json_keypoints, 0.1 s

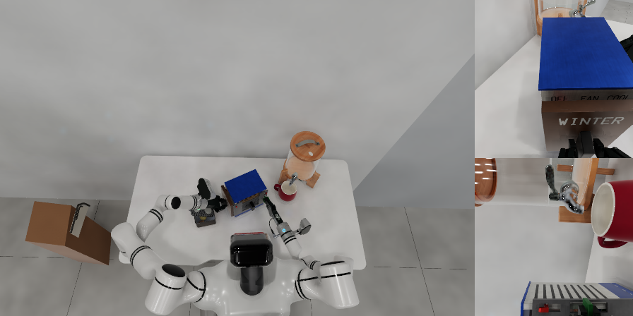R 406 -108 112, 91 40 -10, -9 -4 -99, 8. L 399 100 114, 26 -59 -76, -91 -40 0, 28. Camera -93 44 1396, 50 -1 -87, -3 -100 0
{"right": {"points": [297.2, -156.2, 124.7, 407.6, -107.1, 126.3, 404.9, -108.3, 98.1]}, "left": {"points": [367.9, 170.7, 205.7, 377.1, 90.1, 114.2, 420.7, 109.3, 114.0]}}

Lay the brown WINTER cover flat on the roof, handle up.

{"right": {"points": [297.2, -156.2, 124.7, 407.4, -107.1, 124.8, 405.1, -108.2, 99.7]}, "left": {"points": [368.2, 170.7, 205.7, 379.0, 90.7, 114.2, 419.8, 108.7, 114.1]}}
